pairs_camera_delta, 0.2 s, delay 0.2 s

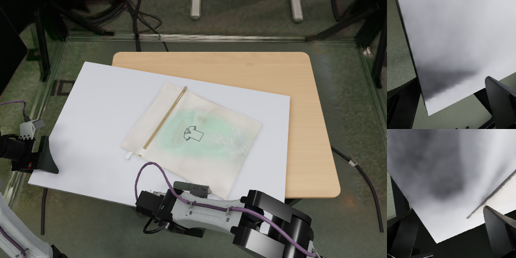R 34 232 861, 22 10 97, 13 -99 8, 87. L -462 127 911, 51 30 81, 86 -10 -50, 87. Camera 893, 1 -45 -89

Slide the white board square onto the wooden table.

R: position x=+12 y=-21 z=-9 rotation rx=+2.4 ry=-3.4 rz=-0.4 | L: position x=+45 y=-1 z=-17 rotation rx=-3.4 ry=+4.7 rz=-4.3
